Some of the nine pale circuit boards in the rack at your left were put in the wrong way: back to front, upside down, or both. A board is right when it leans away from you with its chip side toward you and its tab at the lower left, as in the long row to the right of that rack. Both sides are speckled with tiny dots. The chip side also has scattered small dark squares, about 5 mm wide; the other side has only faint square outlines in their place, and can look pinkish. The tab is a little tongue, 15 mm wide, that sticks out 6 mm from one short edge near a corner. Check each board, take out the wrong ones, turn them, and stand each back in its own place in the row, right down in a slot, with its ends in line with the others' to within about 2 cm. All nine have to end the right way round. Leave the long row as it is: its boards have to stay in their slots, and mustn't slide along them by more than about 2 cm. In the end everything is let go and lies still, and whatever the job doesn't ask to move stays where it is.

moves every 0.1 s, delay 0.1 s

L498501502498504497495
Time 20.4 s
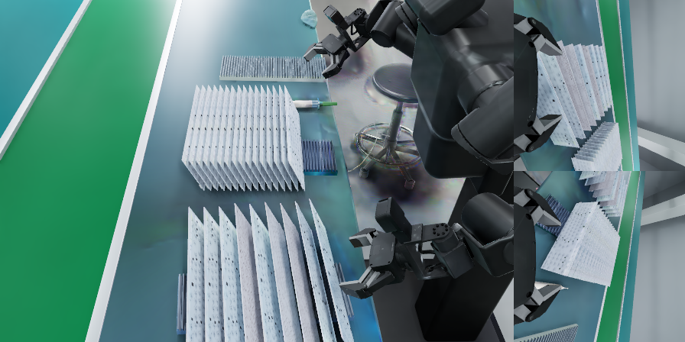C542 R537698582426558466459501591107e647680554 L537697399421556525529499596107e660669403

L497502504496508494495
L494501506494512493488e480496449
L493502506494514491491e473494443
L493503505493514490486
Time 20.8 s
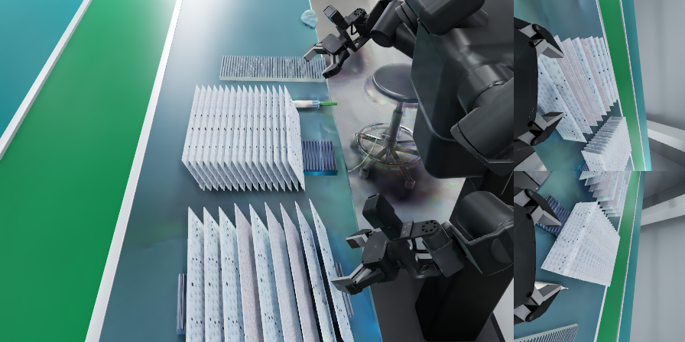C542 R537698582426558466459501591107e647680554 L536699401432566532543500590096e654668389

L492502505493514491490
L493502506493515491486
L493503507493515490491
L493503507493514490487
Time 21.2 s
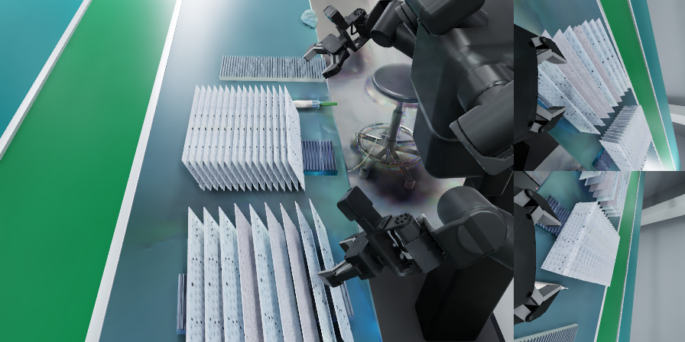C542 R537698582426558466459501591107e647680554 L534700403450578537560501580081e638664370

L493503507493514490491
L493503507494515490486e451471464
L493503506494515490490e450465467
L492504504493514490486
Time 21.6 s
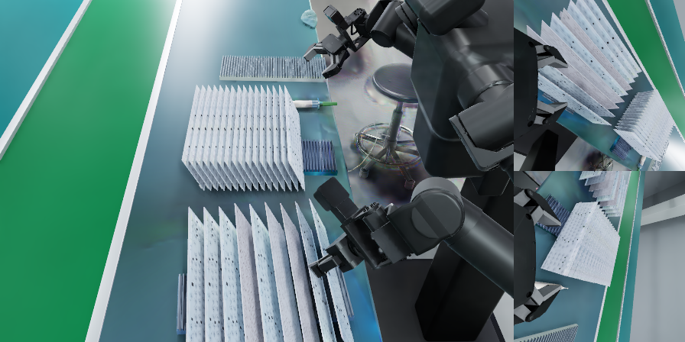C542 R537698582426558466459501591107e647680554 L532702407470587538575497566066e618655356

L493504505492514490491
L493504505492514490486
L493504504493514490490
L493503502493514490486e456484501
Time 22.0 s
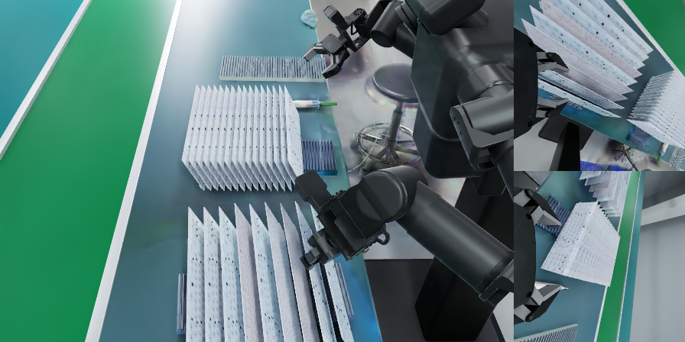C542 R537698582426558466459501591107e647680554 L530703409488593535585492552053e600643349

L493503502492515490491e459510509
L492503507492516489487e456518513
L491503510492518488491e453513516
L491504509491518487488e453507517
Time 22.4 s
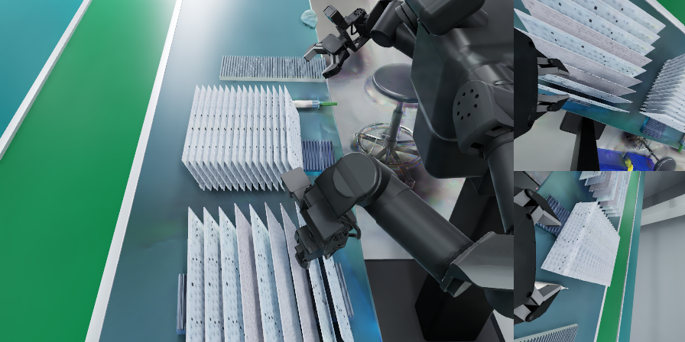C542 R537698582426558466459501591107e647680554 L528705411508596527592483535036e585642352

L492506508491518488492e456502517
L493507507492515490491
L494507504494511492494
L495506503496509494500
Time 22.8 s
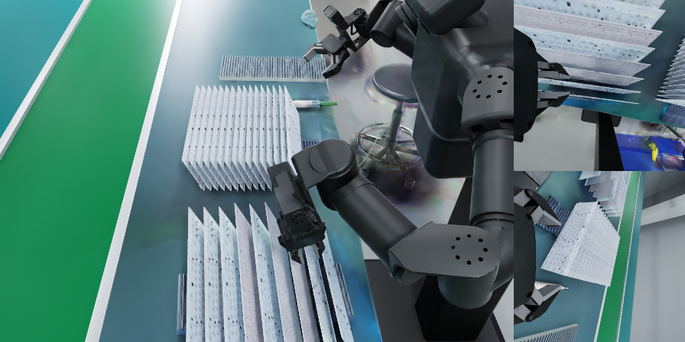C542 R537698582426558466459501591107e647680554 L525707413527595513594471518025e571643357

L497504501497505496500
L498503501498504497500
L498503501498504497500e488490504
L498504502498505497500e486489505
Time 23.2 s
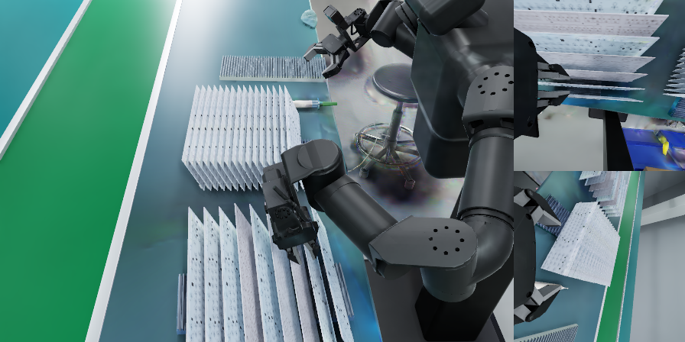C542 R537698582426558466459501591107e647680554 L525709414533594508593466512024e566643360

L497503500497505497500
L498503501497505496500
L499502501498503498500
hold
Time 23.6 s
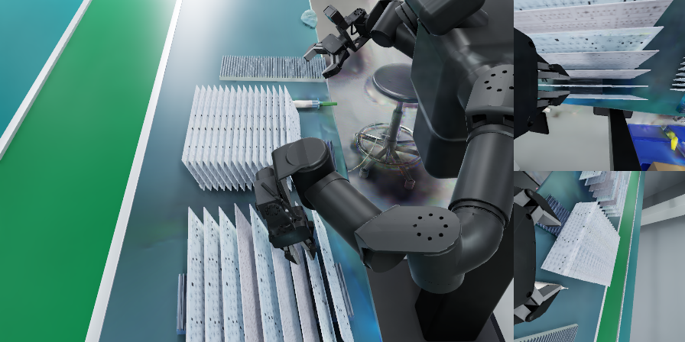C542 R537698582426558466459501591107e647680554 L524710415537593503593463508024e562641362

hold
hold
L504510500
L507518501
L509518501
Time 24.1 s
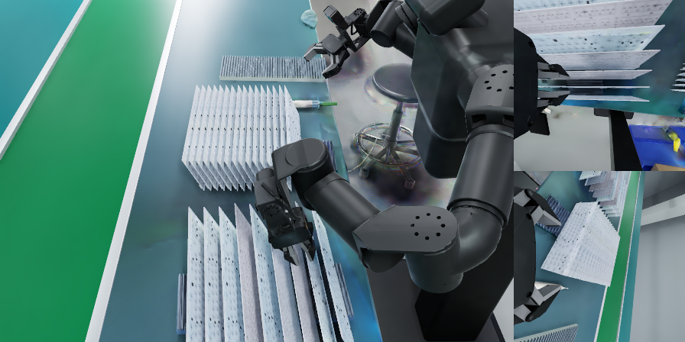C542 R537698582426558466459501591107e647680554 L524713415536593503593464508024e562642362

L509514501501500499491
L507512501501500499491e500499499
L506510501500500499494e499497500
L503507499
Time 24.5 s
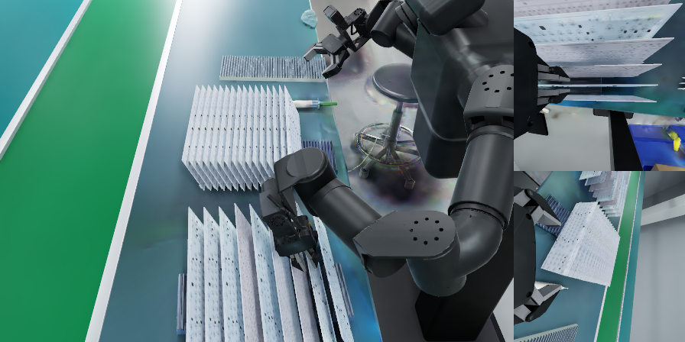C542 R537698582426558466459501591107e647680554 L527718415537593504593463508017e562643362

L503506500
L503505500
L504505501500500500493
L505505501500500500493
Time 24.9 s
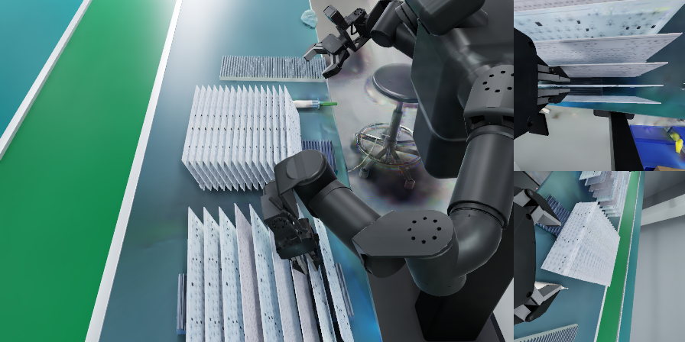C542 R537698582426558466459501591107e647680554 L528720415536593503593464508014e562643362

L506504501
L504503500
L502502500500500500492
L501501500500500500492
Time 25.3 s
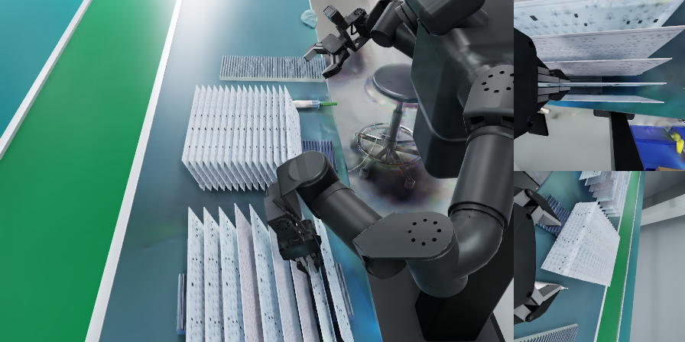C542 R537698582426558466459501591107e647680554 L529721415536593503593464508003e563644362

hold
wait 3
R496498497500499501500e498501501
R485493489500497504500e492504504
R468485477499493508500e484508509
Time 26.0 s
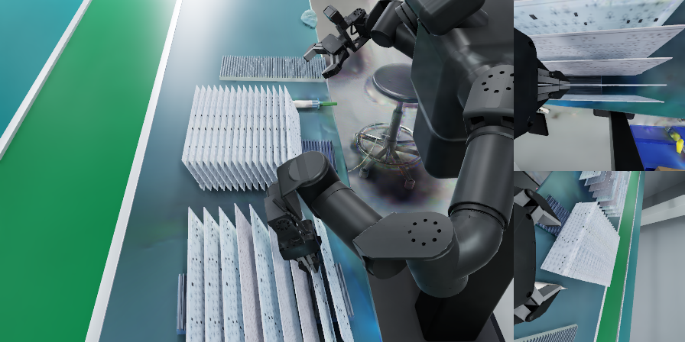C542 R535697580425556465458501591107e645681555 L529721415537593503593463508003e563644362

R454475463499489512500e474512515
R445465451499487515500e466514518
R442455439499484517500e459514521
R443446427499482519500e452512524
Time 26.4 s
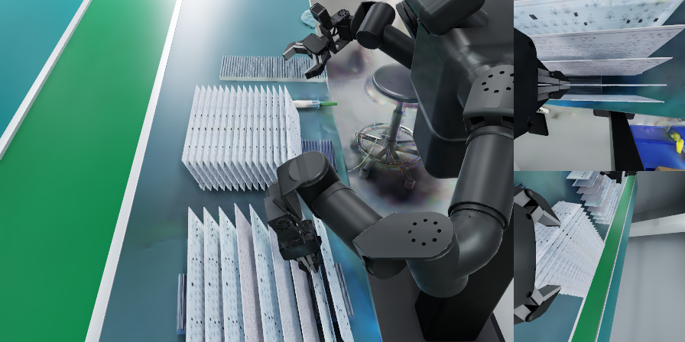C542 R515685562423541451444493582107e633685561 L529721415537593503593463508003e563644362

R449438418499480520500e446508525
R460434410500478520500e442504526
R473433407502478520500e440498527
R487437405502478519500e439491527
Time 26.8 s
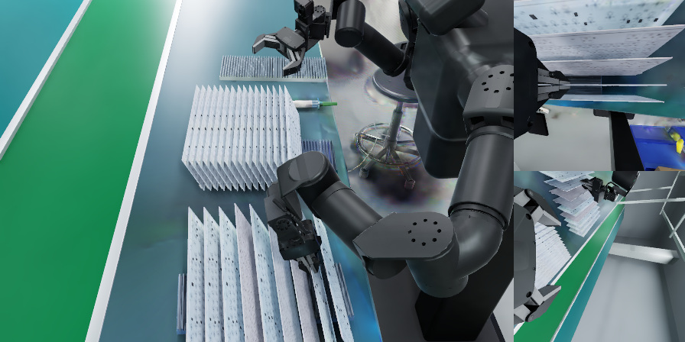C542 R498660528431521430428475564107e612686571 L529721415537593503593463508003e563644362

R500444407503478517500e440484527
R512454413505479515500e443477527
R521465422507481513500e447471526
R526478432508483510500e453467525
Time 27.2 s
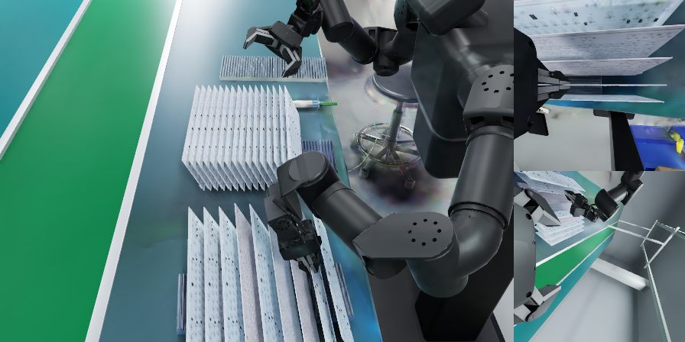C542 R500643498447512416420459544107e592680580 L529721415537593503593463508003e563644362

R528490444508486508500e460464523
R527500456509489506500e468462522
R524508467509492504500e474461520
R520512478509494503500e481462518
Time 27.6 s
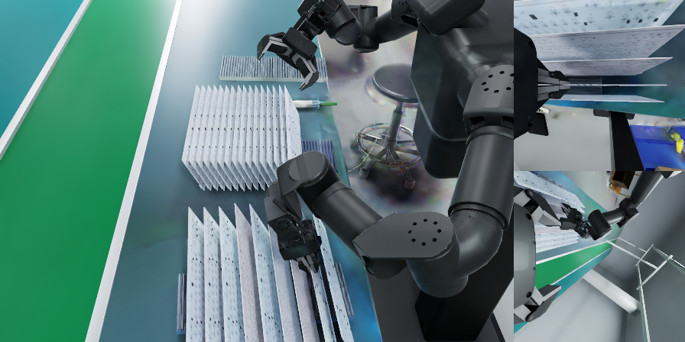C542 R510639477461517409419447525107e577666589 L529721415537593503593463508003e563644362

R515516487508496501500e487465516
R510516494507499501500e491469514
R507515498506500500500e495473512
R506512501505501500500e497478509
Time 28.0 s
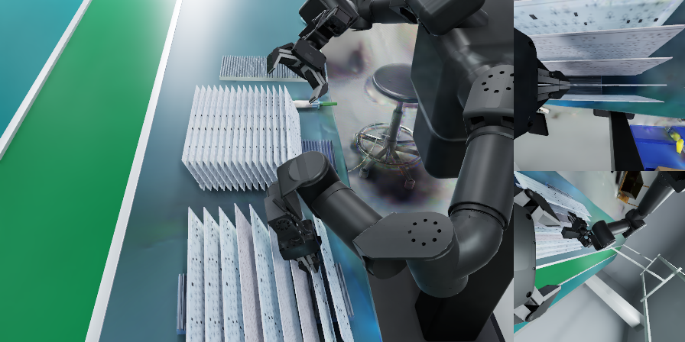C542 R515646472464526410419444516107e572652596 L529721415537593503593463508003e563644362

R503508502504501500500e499484507
R502505502e499491504
R500502501e500496502
hold
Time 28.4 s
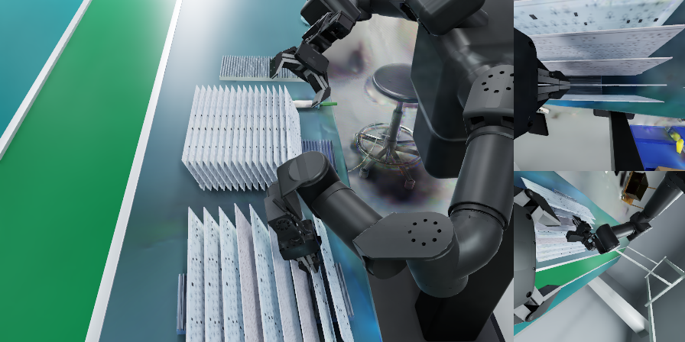C542 R516648473464530412419444515107e572647598 L529721415537593503593463508003e563644362

hold
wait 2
L498492499
L497484499500500501498
L497467499500500505499
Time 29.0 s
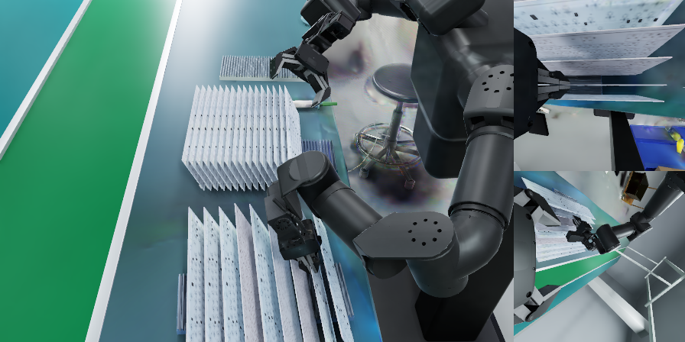C542 R516648473463530412419444515107e572647598 L529719415536593503593463508003e564642361

L497456499500500509498
L496445500500500513498
L495441500499500515498
L492441501500502517498
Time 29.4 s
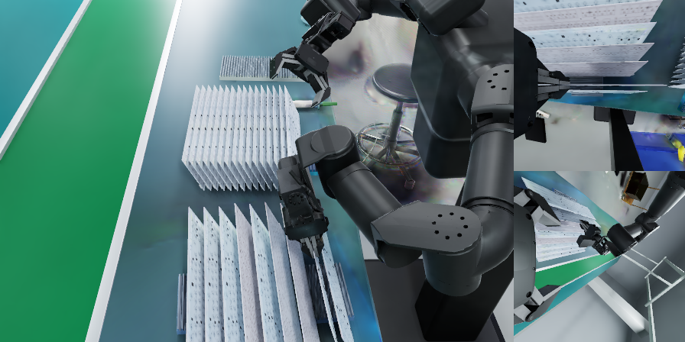C542 R516648473463530412419444515107e572647598 L528700414522598502597478508003e567635357

L490442501501504518499
L487455502502508517499
L484467504503512516499e518484490
L484476504504513514498e520489490
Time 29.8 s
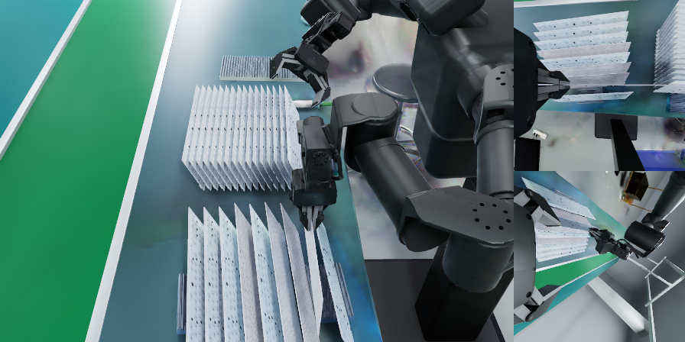C542 R516648473463530412419444515107e572647598 L524683415501600503600499499003e572628354

L484478503505514513498
L484481503505514512498
L484482502504513513499
L484482502504513513498
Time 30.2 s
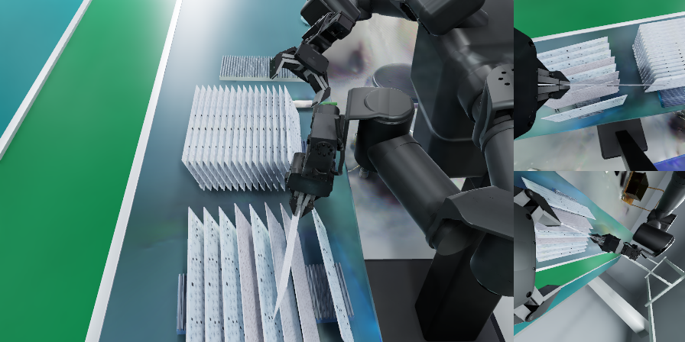C542 R516648473463530412419444515107e572647598 L517675417482598512595521477003e582625350

L485482502504514512499
L484482501504514512499
L484482501504513512498
L484482501504513513499
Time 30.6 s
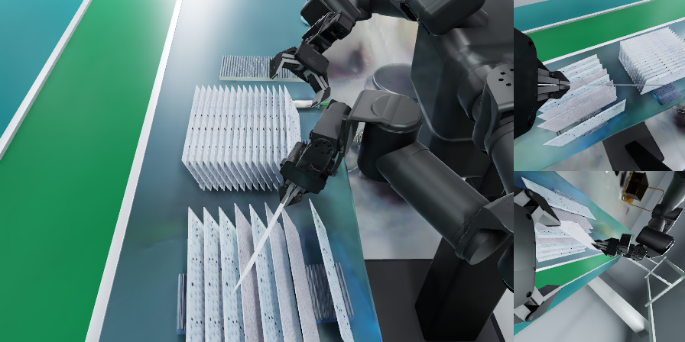C542 R516648473463530412419444515107e572647598 L511668419469592523583538460003e589624348

L484481502505514513498
L483481501504514513499
L483481501504513512499
L484482501504513512498
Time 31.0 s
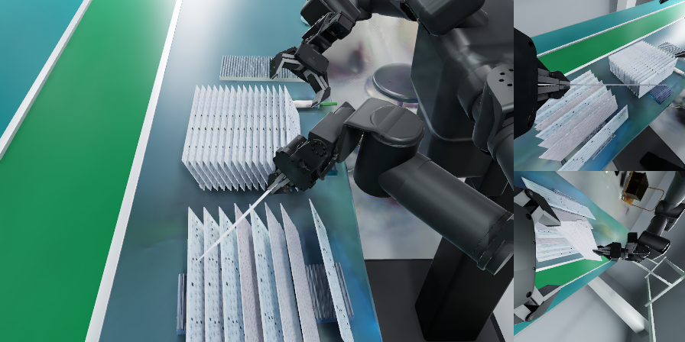C542 R516648473463530412419444515107e572647598 L506662421460585535567553448003e594623347

L483482501504513513498
L489488499496519514499
L496495498487526516499
L498497499480535520499
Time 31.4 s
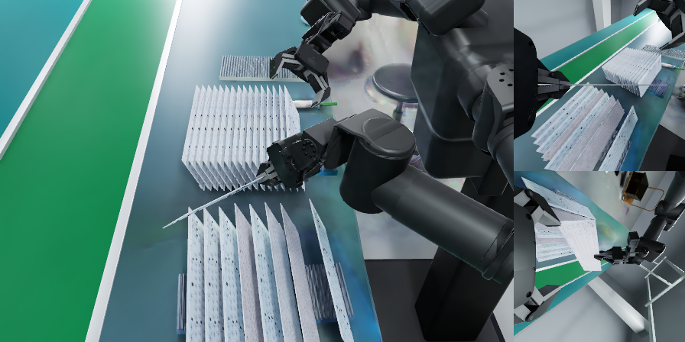C542 R516648473463530412419444515107e572647598 L501658422456578544535561428003e591623348

L498496499476540524498
L496495498475542526499
L497494499475543526499
L497493499475543525499e476502507
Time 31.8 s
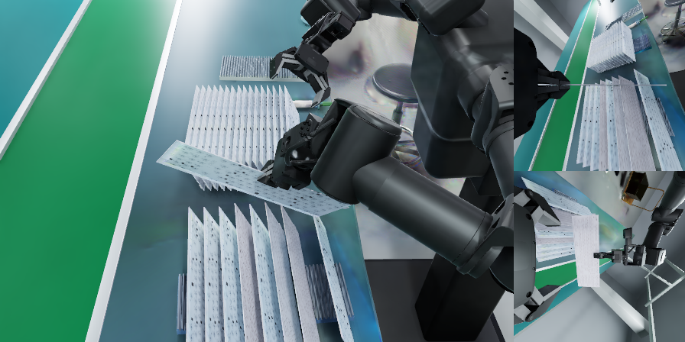C542 R516648473463530412419444515107e572647598 L501659421455578544465530411003e583622349

L498492500475543526499e484504505
L498494502476543526499
L501496502473547528499
L501496501472547528498
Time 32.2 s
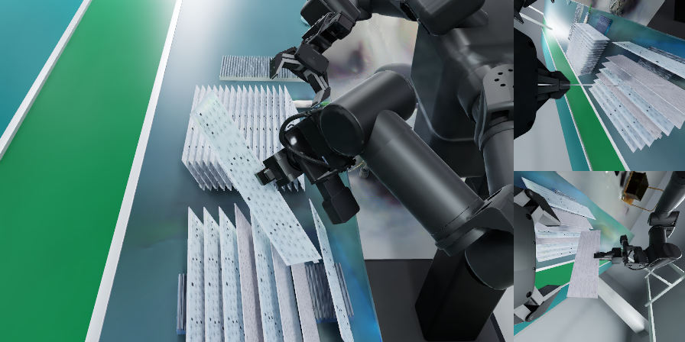C542 R516648473463530412419444515107e572647598 L500658421454577545423491437003e581623350

L505496501474542524499e526499493
L509499501470547525499e531500492
L511502501476536518499e525500494
L511505500477534517499e524500495
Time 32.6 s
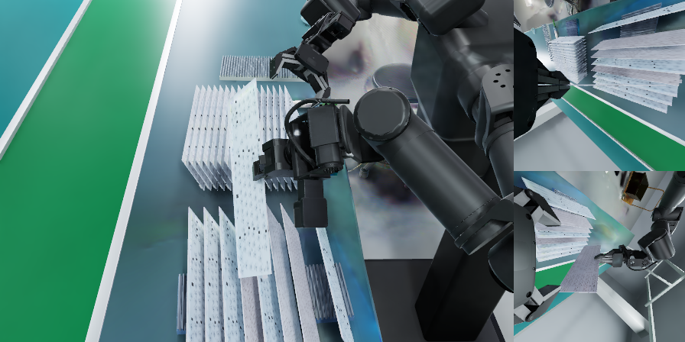C542 R516648473463530412419444515107e572647598 L499656421453576545412455484003e587622348

L506505500481530516499
L507499511490516509499
L509495520498504502499
L508491523
